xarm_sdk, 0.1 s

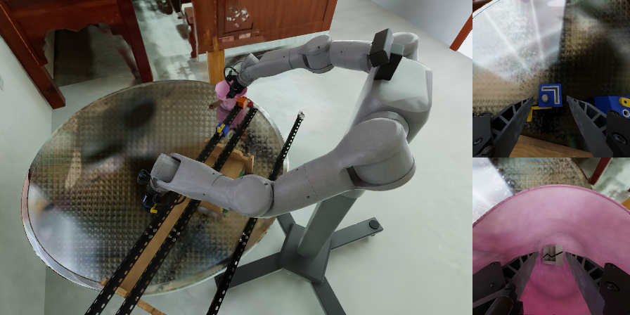R 625 -352 39, 50 0 -87, 0 -100 0, 46. L 629 312 49, 48 10 -87, 23 -97 1, 57. Camera 120 640 940, 26 -56 -78, -91 -42 0
right.set_servo_cartesian([625.5, -352.2, 38.6, -179.8, -30.0, -0.4])
right.set_gripper_position(476)
left.set_servo_cartesian([629.0, 311.7, 49.0, 179.3, -29.7, 13.5])
left.set_gripper_position(585)

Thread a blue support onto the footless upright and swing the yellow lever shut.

right.set_servo_cartesian([625.4, -352.2, 38.5, -179.8, -30.0, -0.4])
right.set_gripper_position(474)
left.set_servo_cartesian([633.3, 313.7, 39.0, 179.6, -29.6, 13.4])
left.set_gripper_position(595)
